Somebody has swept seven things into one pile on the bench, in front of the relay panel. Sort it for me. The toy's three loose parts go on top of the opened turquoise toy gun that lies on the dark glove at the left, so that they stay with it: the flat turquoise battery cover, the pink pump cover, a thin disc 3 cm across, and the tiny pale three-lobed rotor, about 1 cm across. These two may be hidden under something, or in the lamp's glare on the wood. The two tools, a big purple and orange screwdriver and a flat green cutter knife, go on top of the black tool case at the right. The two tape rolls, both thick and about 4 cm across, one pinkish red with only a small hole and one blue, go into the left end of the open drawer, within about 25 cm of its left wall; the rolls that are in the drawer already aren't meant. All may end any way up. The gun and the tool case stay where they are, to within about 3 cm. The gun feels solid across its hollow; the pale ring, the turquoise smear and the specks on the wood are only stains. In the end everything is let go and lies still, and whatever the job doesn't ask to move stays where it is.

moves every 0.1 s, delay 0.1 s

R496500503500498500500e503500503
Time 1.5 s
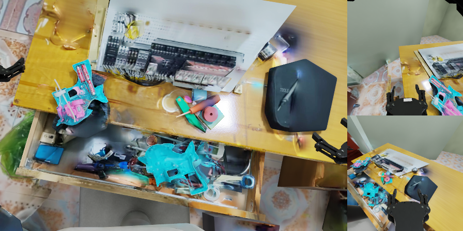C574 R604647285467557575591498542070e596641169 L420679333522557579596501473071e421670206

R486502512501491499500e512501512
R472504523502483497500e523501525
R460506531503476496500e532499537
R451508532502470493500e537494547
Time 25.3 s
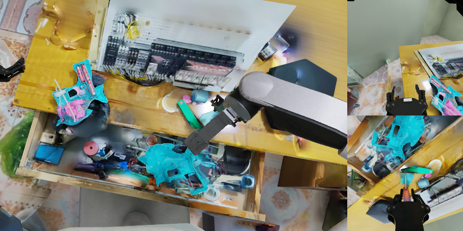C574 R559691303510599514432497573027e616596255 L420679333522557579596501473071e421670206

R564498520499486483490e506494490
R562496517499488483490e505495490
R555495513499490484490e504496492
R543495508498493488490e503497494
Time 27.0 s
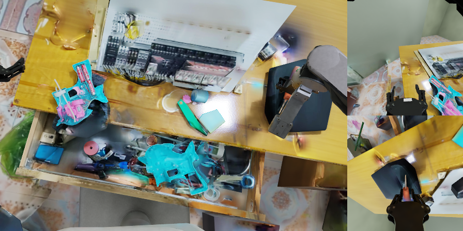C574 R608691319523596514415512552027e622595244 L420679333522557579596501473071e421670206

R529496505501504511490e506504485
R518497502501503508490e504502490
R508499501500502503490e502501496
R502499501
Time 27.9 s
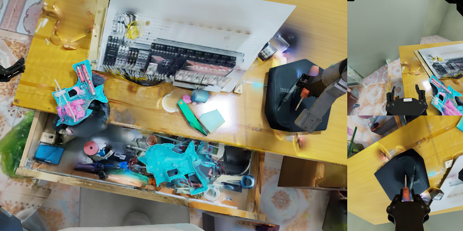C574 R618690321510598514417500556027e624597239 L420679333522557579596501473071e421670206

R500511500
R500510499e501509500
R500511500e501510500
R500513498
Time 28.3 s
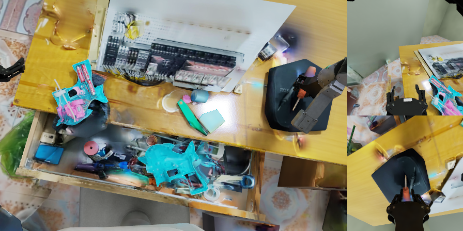C574 R618694321510598514417500556027e624598240 L420679333522557579596501473071e421670206

R501510498
R500507501
R500504501
R500502500
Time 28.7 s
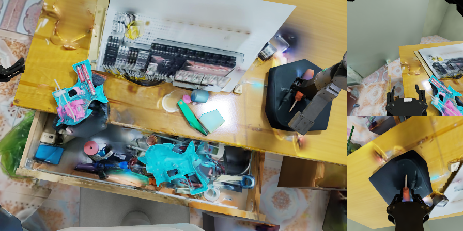C574 R618697321510599514417500556027e624600240 L420679333522557579596501473071e421670206

R500502499500500500514
R501502499500500500513
R501501499500500500511
R500501499
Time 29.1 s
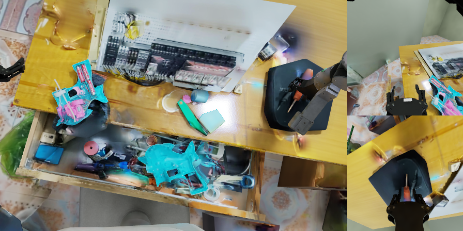C574 R618697321510599514417500556038e624600240 L420679333522557579596501473071e421670206

hold
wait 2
R500494500
R500488500
R499486502
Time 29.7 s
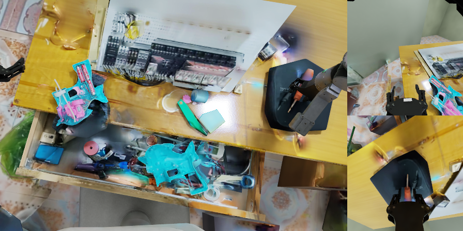C574 R618697320510599514417501556039e624600240 L420679333522557579596501473071e421670206

R498485503501500501505
R498484502501500500504
R499485502
R498491502
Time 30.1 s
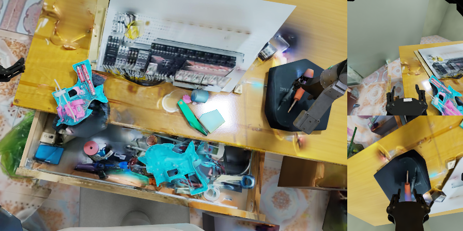C574 R618691320510598514417501556043e625599238 L420679333522557579596501473071e421670206

R498496502
R498498501
R499498501
R499498501
R499498501
hold
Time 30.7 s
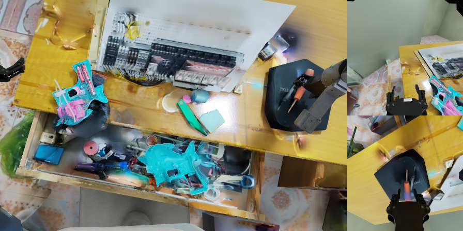C574 R618690321510598514417500556043e625599238 L420679333522557579596501473071e421670206

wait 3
R487498501499495501500e498499504
R452494500496483501500e494497515
R409491495493468500500e487496530
R377490482491455500500e480497541
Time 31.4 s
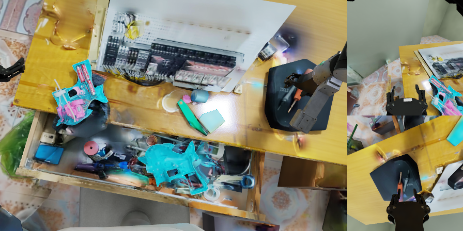C574 R605688321507599512409502542043e623598242 L420679333522557579596501473071e421670206

R366490463490447500500e474500546
R374491447491444500500e470504546
R394492440494448501500e470507540
R421493445496458501500e474509531
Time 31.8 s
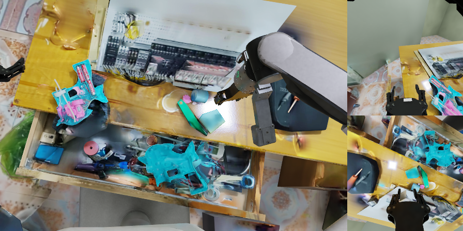C574 R554682307502600503405503469043e614598259 L420679333522557579596501473071e421670206

R454495463497474501500e483507519
R481499484499490501500e493504508
R496501497
hold
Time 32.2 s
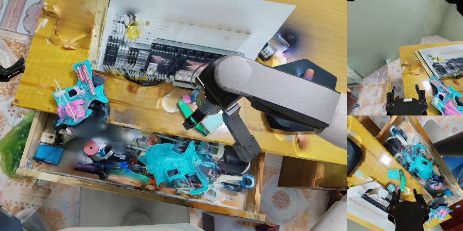C574 R537680295500600500419500441043e608601266 L420679333522557579596501473071e421670206

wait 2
R500507502
R500512505
R500509503
R500509503e496491504
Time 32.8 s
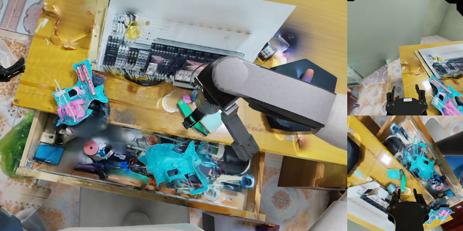C574 R537683296500600501420501441043e608602267 L420679333522557579596501473071e421670206

R500512506e495488505
R503507506
R502508505
R501511507
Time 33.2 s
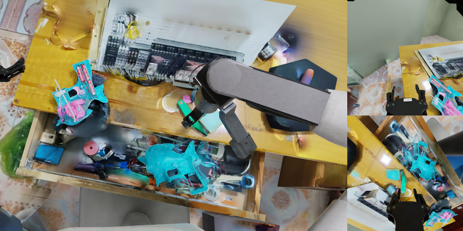C574 R537687298500600501420500440043e606600268 L420679333522557579596501473071e421670206

R501509504e495493504
R500509503e494491504
R502510508500501499500
R501508506
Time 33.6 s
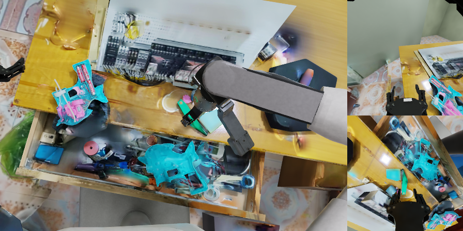C574 R538691300500600500420500441043e605599269 L420679333522557579596501473071e421670206

R501510504
R501512505
R501510503
R500510503e496497503
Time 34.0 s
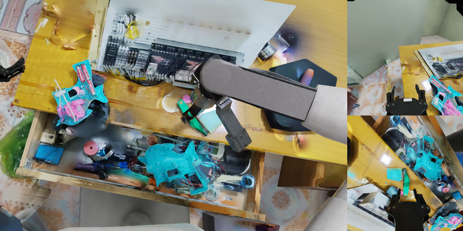C574 R538695302500600500419500441043e604601271 L420679333522557579596501473071e421670206

R500512504500501500500e494496504
R502508505
R501509503
R501513502
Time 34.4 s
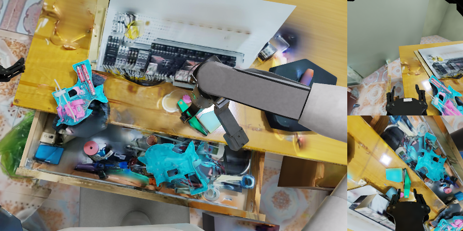C574 R538698304500600500419500442043e602601272 L420679333522557579596501473071e421670206

R501511500
R500511499e495497503
R499513500e494497504
R502509501
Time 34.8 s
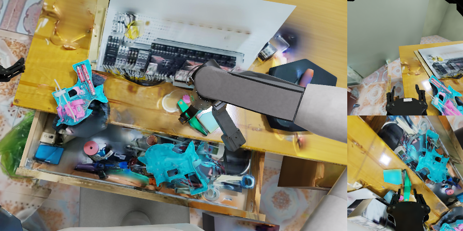C574 R538703303500600500419500442043e601602273 L420679333522557579596501473071e421670206

R501506501
R500507500
R500507500
R501506500e496495503
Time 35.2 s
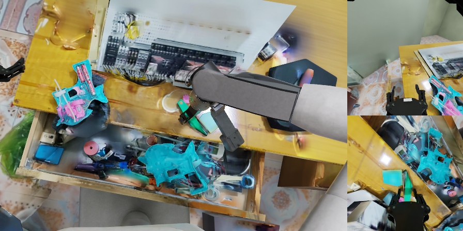C574 R538706304500600500419500442043e600602274 L420679333522557579596501473071e421670206

R501504500e497494502
R502500502
R501500502500500500494
R501500501500500500494
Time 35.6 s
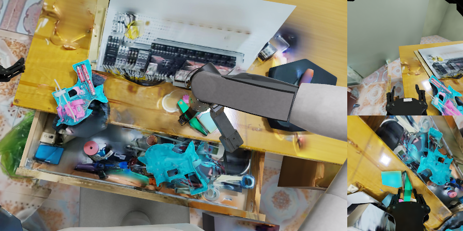C574 R538707303500600500419500442042e599601274 L420679333522557579596501473071e421670206

R501500501500501500488
R500500501500501500488
R501500501500500500488
R501500501501500500488
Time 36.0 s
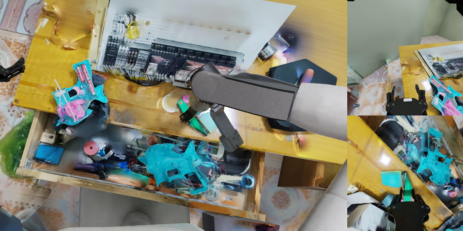C574 R538707304500600500419500442030e599601274 L420679333522557579596501473071e421670206

R500500500500500500494
R500500500500500500494
R500494500500500500494
R500489500500500500504
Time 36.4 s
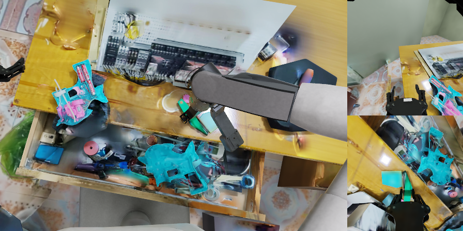C574 R538707304500600500418500442029e600601274 L420679333522557579596501473071e421670206

R499486498
R499486497
R499488494e500485498
R499490492e500485498
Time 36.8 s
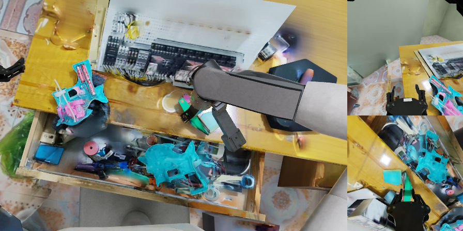C574 R538702303500600500418500442029e600598273 L420679333522557579596501473071e421670206

R498490490
R498491489
R499495493
R500499498
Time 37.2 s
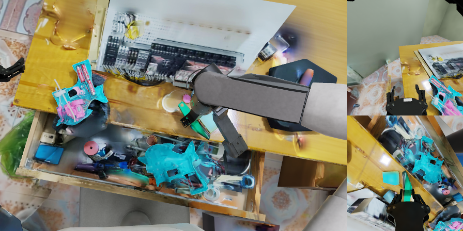C574 R538698299500600500418500442029e601594272 L420679333522557579596501473071e421670206

hold
hold
R503496502500502500500e503498498
R512486507501506499500e509494492
R524472512503510498500e517490484
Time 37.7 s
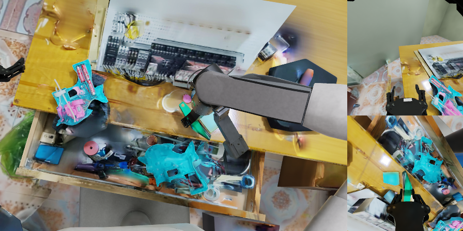C574 R539697299501600500417500444029e602593271 L420679333522557579596501473071e421670206

R530461514503513498500e523487477
R532455513503515499500e524487473
R530455510503514500500e524489471
R526458506503511501500e521493472
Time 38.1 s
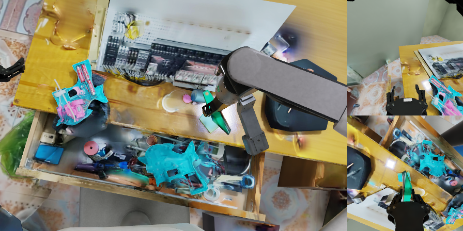C574 R552682303504600501408504461029e610589262 L420679333522557579596501473071e421670206

R520466503502508501500e517496477
R511479501501505501500e510499485
R503491501e504500494
R500497500
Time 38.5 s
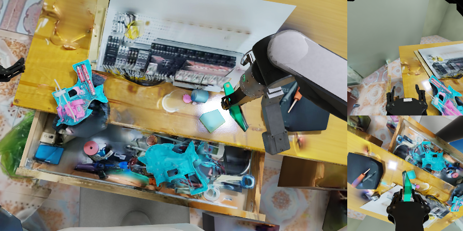C574 R559671303504600503404504471029e616587254 L420679333522557579596501473071e421670206

hold
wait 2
R510501508502508501500e505504494
R540507529504528504500e514512481
R586517545506551506500e523522466
